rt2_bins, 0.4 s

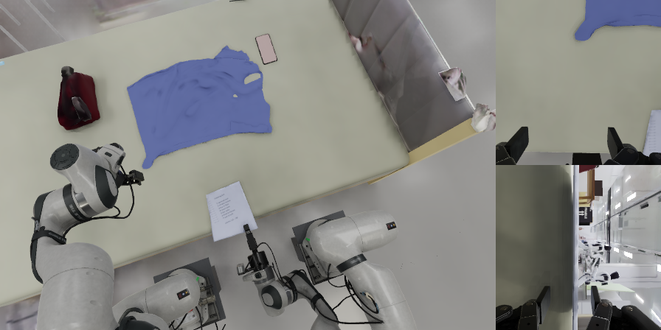R 142 -13 1, 100 2 2, -2 -1 100, 51. L 391 341 254, -1 0 -100, 1 -100 0, 89. Camera 76 3 1226, 25 -9 -96, -32 -95 0

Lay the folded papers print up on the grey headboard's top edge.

0 130 128 128 127 127 128 227 128 128 128 128 128 128 0
